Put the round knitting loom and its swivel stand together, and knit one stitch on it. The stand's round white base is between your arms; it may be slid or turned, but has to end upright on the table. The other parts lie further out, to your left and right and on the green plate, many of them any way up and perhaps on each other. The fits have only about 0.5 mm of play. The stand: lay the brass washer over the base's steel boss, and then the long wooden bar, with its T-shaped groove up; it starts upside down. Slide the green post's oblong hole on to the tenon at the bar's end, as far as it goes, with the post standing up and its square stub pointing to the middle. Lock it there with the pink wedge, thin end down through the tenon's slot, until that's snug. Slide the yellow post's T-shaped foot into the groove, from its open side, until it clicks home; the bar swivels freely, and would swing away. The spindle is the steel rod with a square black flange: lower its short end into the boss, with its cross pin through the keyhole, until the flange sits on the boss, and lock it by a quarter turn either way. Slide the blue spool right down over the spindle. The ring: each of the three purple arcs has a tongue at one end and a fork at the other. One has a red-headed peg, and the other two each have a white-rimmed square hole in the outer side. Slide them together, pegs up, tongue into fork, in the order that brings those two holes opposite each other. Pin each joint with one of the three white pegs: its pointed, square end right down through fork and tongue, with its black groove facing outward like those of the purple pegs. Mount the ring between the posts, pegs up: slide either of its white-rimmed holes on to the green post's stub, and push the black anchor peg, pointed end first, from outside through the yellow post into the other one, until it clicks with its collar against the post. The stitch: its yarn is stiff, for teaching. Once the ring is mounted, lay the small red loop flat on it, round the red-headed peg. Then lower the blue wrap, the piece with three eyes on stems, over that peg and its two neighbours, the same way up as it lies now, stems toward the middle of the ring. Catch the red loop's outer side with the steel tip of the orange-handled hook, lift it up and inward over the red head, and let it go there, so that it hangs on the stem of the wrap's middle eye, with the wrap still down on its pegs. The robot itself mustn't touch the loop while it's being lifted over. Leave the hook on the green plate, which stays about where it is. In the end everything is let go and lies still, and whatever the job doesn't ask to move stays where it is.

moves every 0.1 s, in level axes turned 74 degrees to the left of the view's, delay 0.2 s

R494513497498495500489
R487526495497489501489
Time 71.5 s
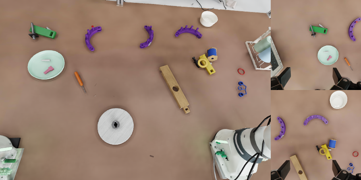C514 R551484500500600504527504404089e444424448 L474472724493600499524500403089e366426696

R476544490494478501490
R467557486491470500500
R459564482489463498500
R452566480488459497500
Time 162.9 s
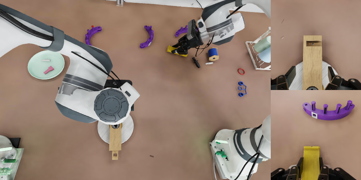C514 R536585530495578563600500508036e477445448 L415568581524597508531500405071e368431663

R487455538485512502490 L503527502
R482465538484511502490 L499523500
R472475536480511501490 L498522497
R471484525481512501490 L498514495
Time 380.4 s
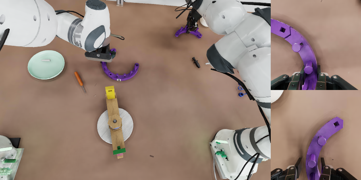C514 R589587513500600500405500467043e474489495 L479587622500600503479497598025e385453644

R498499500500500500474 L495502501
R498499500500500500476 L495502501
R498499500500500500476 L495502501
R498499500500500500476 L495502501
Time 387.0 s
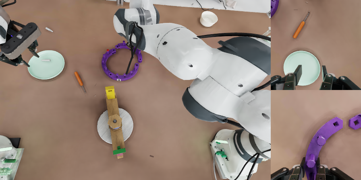C514 R517587590500600500404500527025e428482516 L427539672500600500401500517047e327427721

R497500498 L502501501
R495500498 L502501501
R494500498 L502501500
R492500499 L503500500
R491500499 L503500500
R490500500 L503499499
R490500500 L503498499
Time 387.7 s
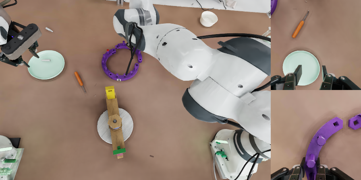C514 R517587590501600500404501527025e427482516 L427539672500600501401500517047e327426721

R490500499 L502499499
R489500499 L501499498
R489500499
R489500499
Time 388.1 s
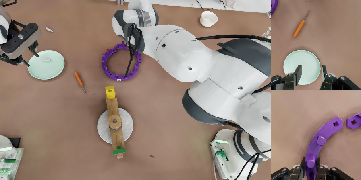C514 R515587591501600500404501526025e426482516 L428539673500600501401500517047e328426720

R489500499
R489500499
R489500499
R489500499
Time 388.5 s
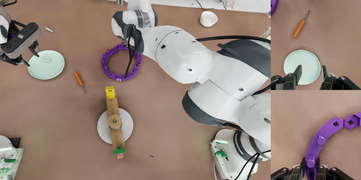C514 R514587591501600500404501526025e425482516 L428539672500600501401500517047e328426720

R489500500
R489500500
R489500500
R490500499
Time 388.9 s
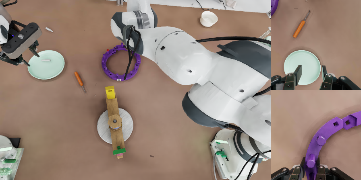C514 R513587592501600500404501526025e424481516 L428539672500600501401500517047e328426720

R490500499
R490500499
R490500499
R490500499
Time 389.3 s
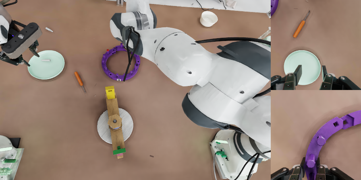C514 R512587592502600500404502526025e424481516 L428539672500600501401500517047e328426720

R490500499
R491500499
R492500499
R493500498
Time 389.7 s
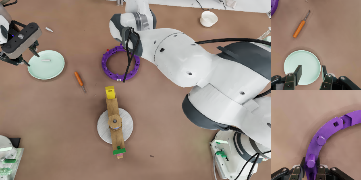C514 R510587592502600500404502526025e423481516 L428539672500600501401500517047e328426720

R493500498
R494500498
R495500499
R497500500
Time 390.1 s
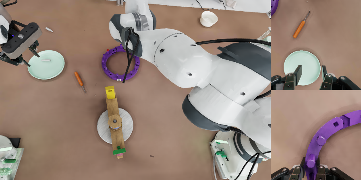C514 R510587592501600500404501527025e422481516 L428539672500600500401500517047e328426720

hold
hold
hold
hold
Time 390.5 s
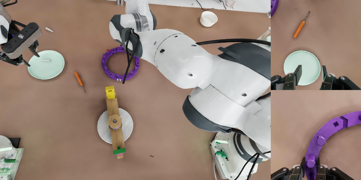C514 R509587592501600499404501527025e422480516 L428539672500600500401500517047e328426720

hold
R499500502
R498500503501501500490
R497500503
R497500503
R497500502
R497500502
R497500502
R497500502
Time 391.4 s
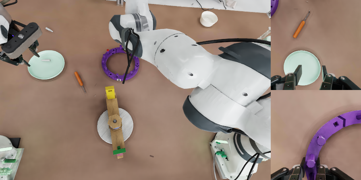C514 R507587592500600500404500527025e421480516 L428539672500600500401500517047e328426720

R498500502
R498500502
hold
hold
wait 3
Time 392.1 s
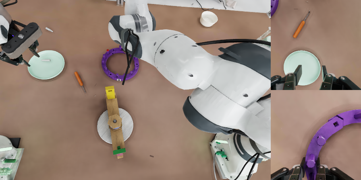C514 R507587593500600500404500528025e421480516 L428539672500600500401500517047e328426720

hold
R500500500500500500522 L516502500500499500480
R500500500500500500522 L531503500501498500480
R500485500500500499522 L555504502502496500481
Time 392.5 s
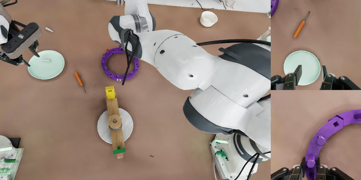C514 R507587593500600500404500528025e421480516 L428539672500600500401500517047e329426719

R501469499500500499515 L573505504504495500495
R513451501499498499500 L589507507507494500500
R524439502499497501500 L597509510509493501500
R543436502498494502500 L601511515511491501500
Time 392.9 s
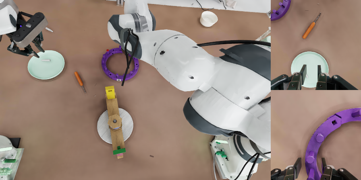C514 R507583594502600502404501528047e420478515 L441540671501600496401501512027e338423711

R560436504497491502500 L603513519513489500500
R573440502496486501500 L586520535517482501500
R581443499496483500500 L567526548518476503500
R580446488495478499500 L515529555515476505500
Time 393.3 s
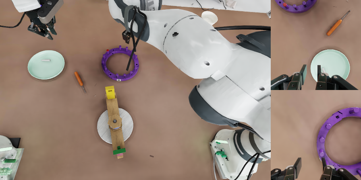C514 R514567596501600504404500527047e424474514 L464541672501600497400501502027e356422684

R576450479495474499500 L473525554510477505500
R561458458494468498500 L444517543505481504500
R547464441494465497500 L431509533501486502500
R521475429494466497500e483453486 L433506520499491501500
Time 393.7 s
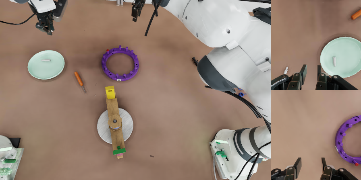C514 R538545593498600506400498507047e448474508 L476553688497599516402501478027e371432662

R501483441494475498500e472453491 L448503504495494500500
R481486435496476500500 L454505498494496500500e469475557
R464491428497476501500 L468503495494497501500
R455495416497475501500 L476501495495498501500
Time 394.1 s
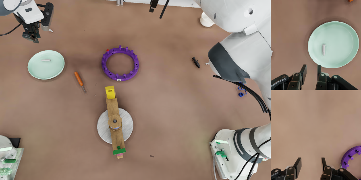C514 R549537577502600503402502478047e450466503 L462555698495598521405502469027e365428666

R445498410498476502500 L484500494495499501500
R438501410498477503500 L488499496497499501500
R432503414499479503500 L489499496
R430503420500480502500e464427412 L489499497
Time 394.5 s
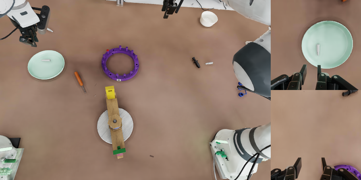C514 R539535557502600500409502458047e433449498 L457556697495598518405501468027e361425672

R433500431501482502500e476434402 L491499496
R445501453502485503500 L493498496497500500500
R453501465504487504500 L496497496
R467500473503489502500 L498497497
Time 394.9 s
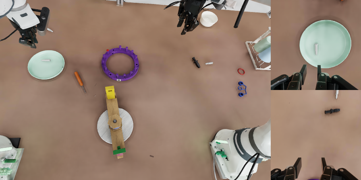C514 R521536533503600497417501444047e419432480 L455557697494598518405500467027e361425674

R464497465502488500500 L500498498
R458496457501487497500
R455493458500488495500
R458488458499489492500 L501501502
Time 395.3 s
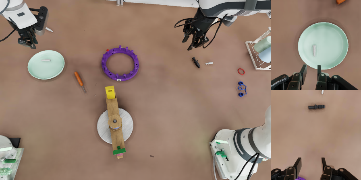C514 R503540522494600501423496437047e412424465 L454556696495599515405500467027e359423679

R466483465498491490500e401532505 L501501502
R471480470498492490500e405538506 L501501503
R487478480498494490500 L501501503
R500478489498495491500 L501501503
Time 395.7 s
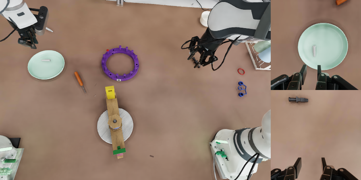C514 R486544511492600502428495430047e394426461 L454556696495599514405500467027e359423679

R508478498500496493500 L501501503
R511480504501497495500 L501501503
R511482506502497497500 L501501503
R511482507501497497500 L501501503
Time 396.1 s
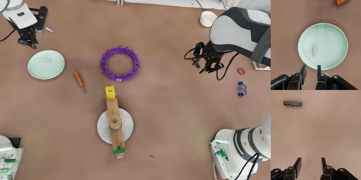C514 R481543505497600499430497429047e380432462 L454556696495599514405500467027e359423679

R510483507501497497500 L501500502
R507486507 L502500501
R504491504 L502499500
R503496500 L502498499
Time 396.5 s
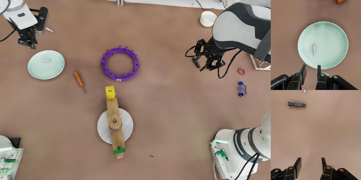C514 R483540506499600501431500427047e379433462 L454556696494599516405500467027e359424678

R502500498 L502498499
R501502498 L502499499
R500503499
R500502500
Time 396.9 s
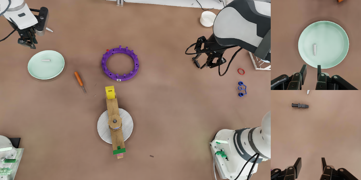C514 R484538507501600501432501427047e378434462 L455556697495598516405500467027e359424677

R499502500
hold
hold
hold
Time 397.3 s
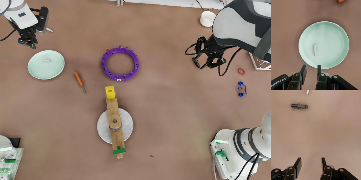C514 R484538507500600500432500427047e378434463 L455556696495599516405500468027e359424677

hold
L500499500e500500500
L501498499e499499501
L503495499499500499500e497499502
L505492498499500498500e495498503
L506489498499500497500e492497505
L506486496498500496500e490496508
L507485495497500495500e488495512
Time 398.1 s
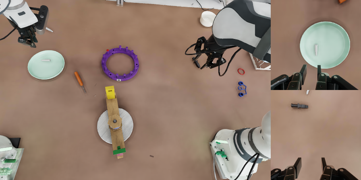C514 R484538507500600500432500427047e378434463 L456555697496599517405501468027e359424677

L507486493496500495500e488495516
L506489491495500495500e489495521
L505493489494500495500e491495526
L503497488493501496500e494495531
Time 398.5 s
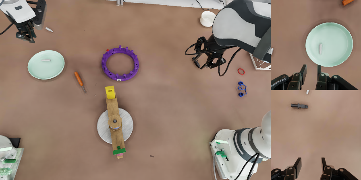C514 R484538507500600500432500427047e378434463 L459549697500599517406506467027e356423677

L501504487492501497500e497496536
L498513487491501499500e503498540
L496523487491501501500e509500542
L493531488491501502500e515502541
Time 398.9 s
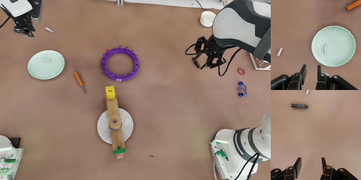C514 R484538507500600500432500427047e378434463 L462543696506599516407511466027e353422678

L491538488492501504500e519504539
L490542489493501504500e522505535
L488546490494502505500e525507531
L486550491495502506500e528508525
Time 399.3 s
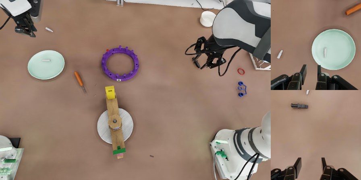C514 R484538507500600500432500427047e378434463 L462544695507599512407511465027e353421683

L484553493497502508500e530509519
L482555496499502508500e531510513
L481555498501502508500e532511508
L481554501503502508500e531511504
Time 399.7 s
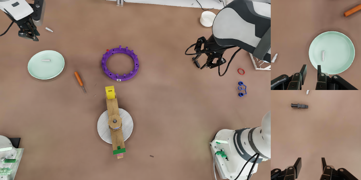C514 R484538507500600500432500427047e378434463 L461550694505600508407507465027e357422689

L480552503504502508500e530511501
L480549505505502507500e528510498
L480546507505502507500e526510496
L480543508505502507500e524509495
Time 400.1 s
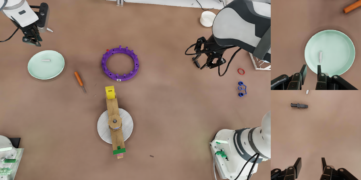C514 R484539507500600500432500427047e378434463 L460557694501600510406504465027e361424690

L481540508505502506500e522509494
L482537507505502506500e520508495
L483534506504502505500e518508495
L483532505503502505500e517507497
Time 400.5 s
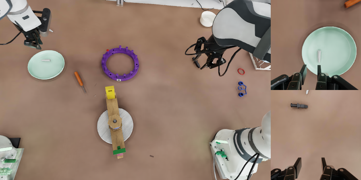C514 R484539507500600500432500427047e378434462 L459562695498599512406503466027e364425689

L484530505503502504500
L484529505503502504500
L484529504503502505500
L483529504503502505500
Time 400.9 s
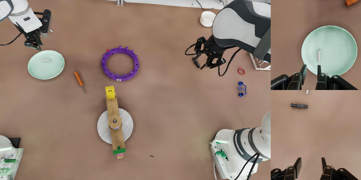C514 R484539507500600500432500427047e378434462 L459562696498599513406503466027e365425688

L486527503502501504500
L491519501
L496509501
hold
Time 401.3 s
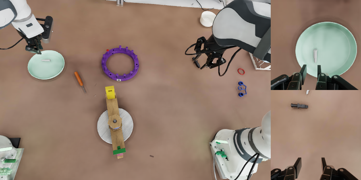C514 R484538507500600500432500427047e378434462 L455569696495599515406500467027e368426688

L501495501
L501494501
L501494500
L501494500
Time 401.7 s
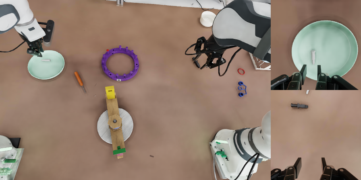C514 R484538507500600500432500427047e378434462 L454571697494599515406499467027e370427688

L500494500
L499495500
L498496500
L497498500
L496500500
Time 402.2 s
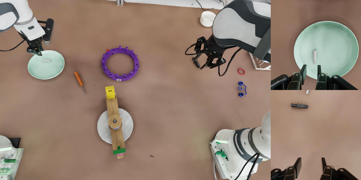C514 R484538507500600500432500427047e378434462 L455570697495599515406501467027e369427688

L496501500
L496501500
L497501500
L498500500
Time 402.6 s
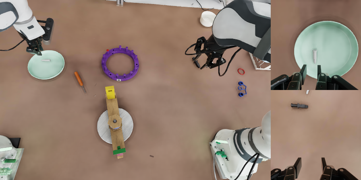C514 R484538507500600500432500427047e378434462 L455570697495599515406500467027e369427688

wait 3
L499512500
L499522500
L500523500
L503529501
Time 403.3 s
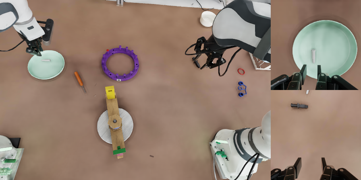C514 R484539507500600500432500427047e378434462 L454570697494599516406500467027e369427688

L506531502500501499500
L507533502
L508531504
L508528504
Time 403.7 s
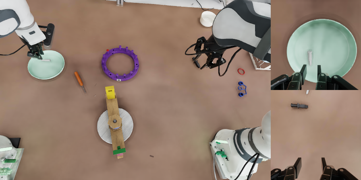C514 R484539507500600500432500427047e378434462 L452575697494599516405499467027e371428688

L508525505
L509522505
L509519504
L509519504
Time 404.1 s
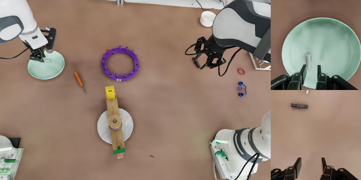C514 R484539507500600500432500427047e378434462 L451580697493599516405499468027e374429688

L509520504
L509519504
L509517504
L509515504
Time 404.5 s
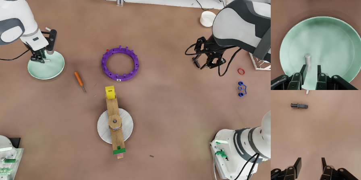C514 R484539507500600500432500427047e378434462 L451582697493599516405499468027e376430688

L510513504
L510512503
L509511503
L508508502
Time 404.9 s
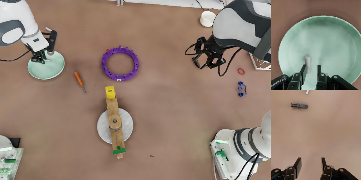C514 R484539507500600500432500427047e378434462 L451584697494599516405499468027e377431688

L506505502
L503502501
hold
L499498500
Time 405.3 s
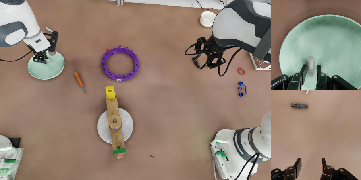C514 R484539507500600500432500427047e378434462 L453586698494599516405500468027e380433688

L498498500
L498498499
L498498499
L498498499
L498498499
L498498499
L498498499
L498498499
L498498499500500500473
L498498499500500500473
L498498499500500500474
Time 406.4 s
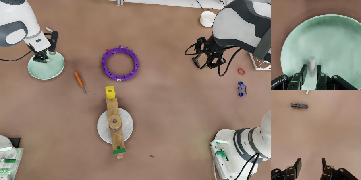C514 R484539507500600500432500427047e378434462 L454587698495599516405500468027e381433688

L498498499500500500489
L498498499500500500490
L498498499500500500490
L498498499
L498498499
L498498499
L499498499
hold
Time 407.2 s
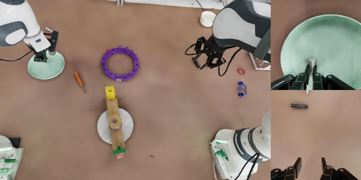C514 R484539507500600500432500427047e378434462 L454586698495599516405500468010e380433688

hold
hold
hold
hold
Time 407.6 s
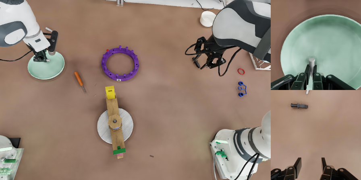C514 R484539507500600500432500427047e378434462 L453586698495599516405500468010e380433688

R509500515501501501481 L500486500
R518500529501502502481 L500470500
R530499551503503504481 L504453483496500500490
R540498569504504506500e576480527 L509441466492500498490
R547496583506505508500e595479526 L514439443486500496490
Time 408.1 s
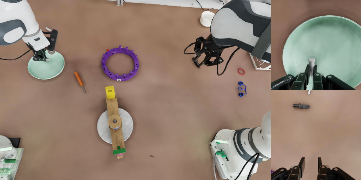C514 R486539510502600500431501427030e382433464 L454583698495599516405500468010e377431688

R551494591508506510500 L517443430482501495490
R547491589510506511500 L518455422479501495490
R535488572511505510500 L513474444484502497490
R534484573511506509500 L517480442483502497490
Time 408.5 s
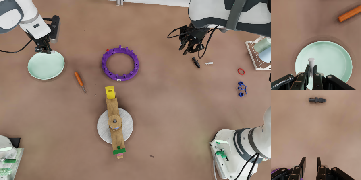C514 R498540530498600502428500431028e401429472 L458565682500600505406502466010e366426686

R531486576510507510500 L521486434480501496490
R528491586510509512500 L528485419476501494490
R524498591510511513500 L532487410475502492490
R522508592510512514500 L535490407474502491490
